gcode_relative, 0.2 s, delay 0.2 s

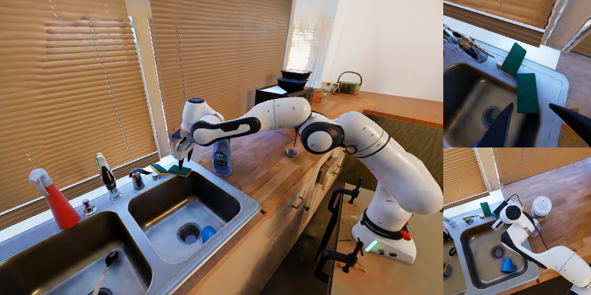R 831 186 323, 27 7 -96, 25 -97 0, 74. Camera 250 736 855, 48 -73 -49, -84 -54 -1

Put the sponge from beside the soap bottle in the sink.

G91 G1 X4.2 Y2.9 Z-10.9 A0.0 B0.0 C-0.2 S74.3
